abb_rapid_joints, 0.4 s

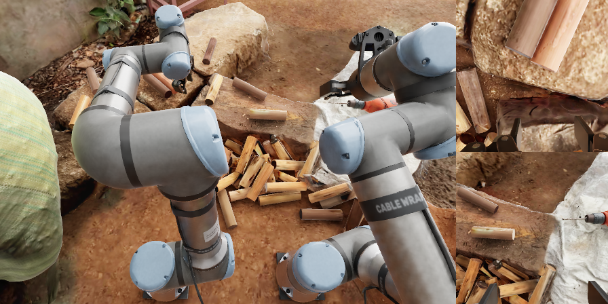R joints -71 -53 -112 -77 80 16, 377 -273 440, 50 -1 -87, 0 -100 1, 88. L joints -80 -105 -95 -62 88 -61, 631 176 211, 15 -2 -99, 94 -32 14, 57. Camera -96 20 964, 50 0 -86, 0 -100 0
T_ROB_R: MoveAbsJ [-71.3,-53.1,-111.6,-76.9,80.4,15.7], vmax, fine, tool0;
T_ROB_R: g_MoveTo 87.6;
T_ROB_L: MoveAbsJ [-79.6,-104.8,-94.9,-62.1,87.6,-61.5], vmax, fine, tool0;
T_ROB_L: g_MoveTo 56.6;

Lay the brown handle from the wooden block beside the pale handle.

T_ROB_L: MoveAbsJ [-98.8,-109.8,-85.3,-75.7,98.3,-92.7], vmax, fine, tool0;
